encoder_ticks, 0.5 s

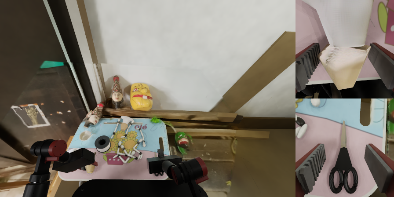R joints 98 -110 -112 -97 -23 79 11, 403 -84 66, 54 8 -84, 14 -99 0, 45. L joints -83 -108 100 -123 4 107 -20, 376 272 28, 17 -29 -94, 23 -92 32, 55. Torso joints 44. Base. Camera 104 -3 739, 76 -2 -65, 0 -100 4
3162,796,772,949,1791,2946,2170,45,1100,815,3186,654,2090,3260,1821,55,44,0,0,2048

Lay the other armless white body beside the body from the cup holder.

3162,796,772,949,1791,2946,2170,46,1096,816,3185,638,2088,3281,1822,70,44,0,0,2048
